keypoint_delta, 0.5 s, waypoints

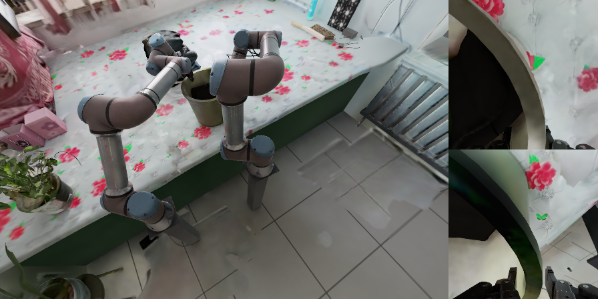R -46 760 876, -37 79 -49, 87 12 -47, 37. L -287 764 1027, 31 93 22, -86 18 47, 38. Camera 1016, -7 84 53, 100 8 0

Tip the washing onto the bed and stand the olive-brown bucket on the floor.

R501502500531503482467494517 L500501500532494482465507519
